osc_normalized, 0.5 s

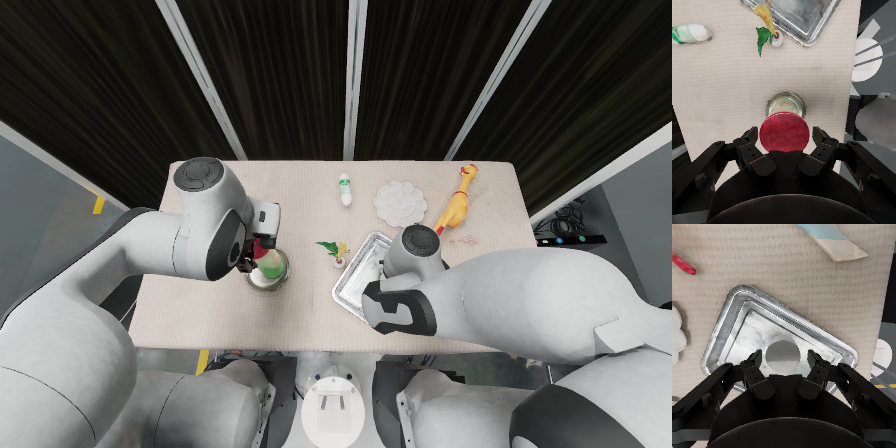R 298 -139 45, 0 0 -100, -100 2 0, 72. L 325 212 199, 0 0 -100, -100 0 0, 85. Camera 103 6 882, 40 2 -92, 5 -100 0

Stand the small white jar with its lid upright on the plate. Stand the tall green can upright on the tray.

[-0.001, 0.000, -0.063, 0.000, 0.000, 0.000, -0.69, 0.000, -0.002, -0.061, 0.000, 0.000, 0.000, -1.00]
